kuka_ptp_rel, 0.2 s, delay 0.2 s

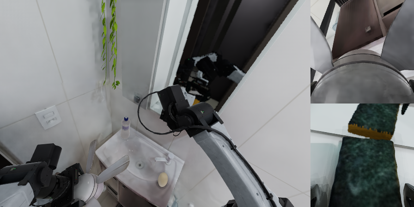R joints 12 82 102 -73 46 40, 326 -282 424, 56 -61 -56, -71 -70 5, 89. L joints -9 83 65 -65 26 -101, 253 118 192, 4 -44 -90, 100 3 3, 93. Camera 48 23 763, 67 -42 -61, -39 -90 19

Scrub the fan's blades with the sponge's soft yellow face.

R: PTP_REL {A1 -0.84, A2 -0.56, A3 -1.43, A4 1.53, A5 -0.26, A6 -0.84}
R: GRIP(88.3)
L: GRIP(74.4)
